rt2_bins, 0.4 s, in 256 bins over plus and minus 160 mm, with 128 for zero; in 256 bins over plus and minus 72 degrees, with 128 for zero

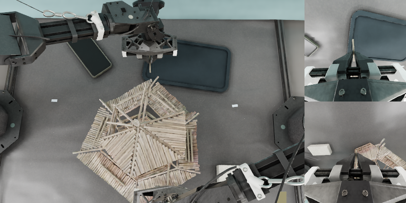R -184 -57 140, 6 2 -100, 3 100 2, 3. L 206 -5 50, -2 -1 -100, 5 -100 1, 3. Camera -149 -18 803, 28 0 -96, 3 -100 0

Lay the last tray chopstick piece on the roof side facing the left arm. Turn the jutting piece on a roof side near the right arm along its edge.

0 119 129 134 143 119 89 255 81 189 182 113 130 115 255
